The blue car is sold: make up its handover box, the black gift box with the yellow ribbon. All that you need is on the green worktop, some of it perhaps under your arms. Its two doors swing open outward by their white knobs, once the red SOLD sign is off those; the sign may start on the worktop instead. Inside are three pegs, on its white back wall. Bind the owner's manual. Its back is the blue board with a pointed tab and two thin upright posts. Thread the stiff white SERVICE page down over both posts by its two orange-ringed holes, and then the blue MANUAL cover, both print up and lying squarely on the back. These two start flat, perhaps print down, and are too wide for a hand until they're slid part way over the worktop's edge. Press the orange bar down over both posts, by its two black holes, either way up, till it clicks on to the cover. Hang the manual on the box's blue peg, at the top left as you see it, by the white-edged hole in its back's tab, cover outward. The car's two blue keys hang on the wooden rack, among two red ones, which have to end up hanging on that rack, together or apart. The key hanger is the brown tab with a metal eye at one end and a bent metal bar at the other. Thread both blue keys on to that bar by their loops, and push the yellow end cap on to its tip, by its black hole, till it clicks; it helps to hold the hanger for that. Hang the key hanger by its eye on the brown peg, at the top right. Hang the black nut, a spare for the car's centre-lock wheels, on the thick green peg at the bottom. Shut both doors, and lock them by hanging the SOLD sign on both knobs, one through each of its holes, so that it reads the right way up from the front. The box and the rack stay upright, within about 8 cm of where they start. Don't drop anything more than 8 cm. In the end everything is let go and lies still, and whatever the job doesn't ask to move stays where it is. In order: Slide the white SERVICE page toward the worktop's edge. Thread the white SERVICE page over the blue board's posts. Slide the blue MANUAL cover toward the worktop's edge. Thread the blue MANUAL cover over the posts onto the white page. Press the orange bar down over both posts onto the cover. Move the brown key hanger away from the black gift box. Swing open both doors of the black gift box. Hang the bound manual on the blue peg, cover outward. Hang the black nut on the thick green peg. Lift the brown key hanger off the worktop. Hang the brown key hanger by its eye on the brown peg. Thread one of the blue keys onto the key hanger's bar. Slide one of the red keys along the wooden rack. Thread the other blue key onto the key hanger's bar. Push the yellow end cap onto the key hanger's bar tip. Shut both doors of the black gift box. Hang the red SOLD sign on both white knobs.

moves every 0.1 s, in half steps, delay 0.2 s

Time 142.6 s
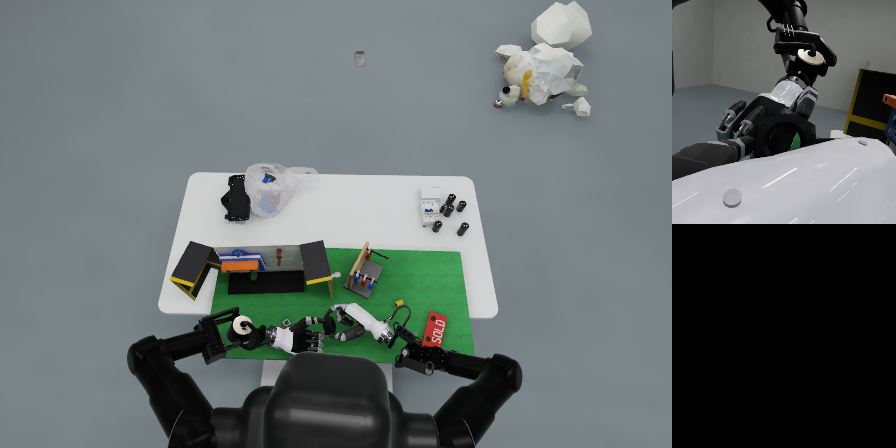C562 R497777309404489474475486596045e599736271 L495778308583473548544585472046e394728280

L502500498500500500460
hold
hold
hold
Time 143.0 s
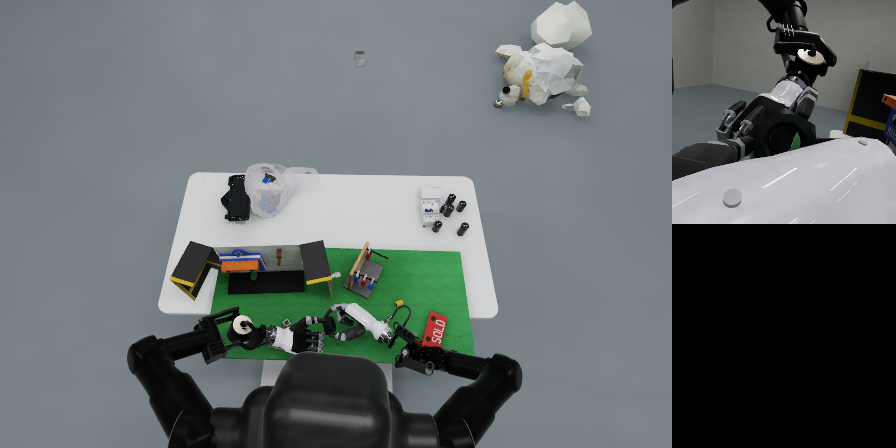C562 R497777309404489474475486596045e599736271 L495778308583473549544585473046e394728280

hold
R498500500498500500516
R498500500498500500516
R500500500500500502514
hold
R504506502
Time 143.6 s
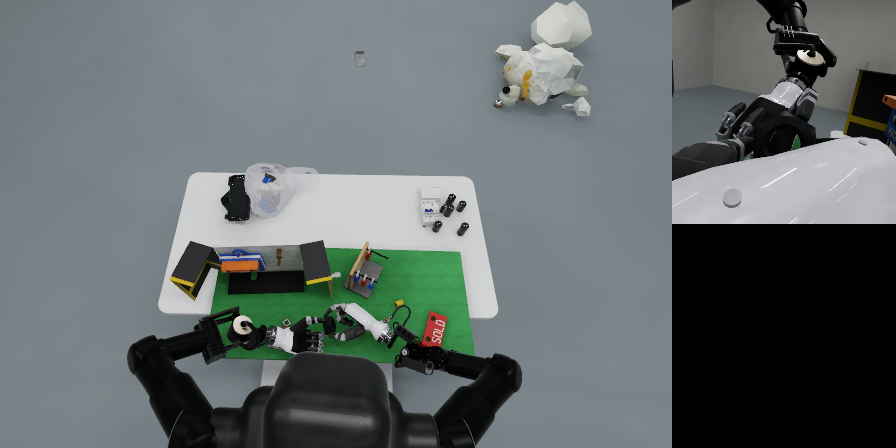C562 R496776308404488473475485596049e599736271 L495778308583473549544586473046e394728280

R502504502
hold
R519504506
R533506509
